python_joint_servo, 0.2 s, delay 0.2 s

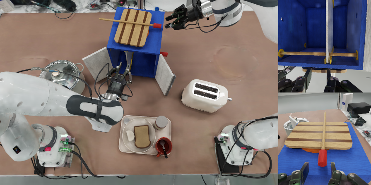R joints 17 3 6 -117 70 132 -101, 549 -127 360, 12 81 -58, 99 -15 0, 45. L joints -50 2 -24 -153 121 102 23, 346 102 276, 96 -29 0, 29 96 0, 30. Camera -89 23 1036, 35 0 -94, -1 -100 0
right.servo_j([0.305, 0.054, 0.113, -2.040, 1.214, 2.302, -1.767])
right.gripper.move(0.045)
left.servo_j([-0.879, 0.040, -0.427, -2.666, 2.104, 1.779, 0.405])
left.gripper.move(0.030)

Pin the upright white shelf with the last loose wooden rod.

right.servo_j([0.344, 0.135, 0.146, -1.999, 1.256, 2.388, -1.785])
right.gripper.move(0.044)
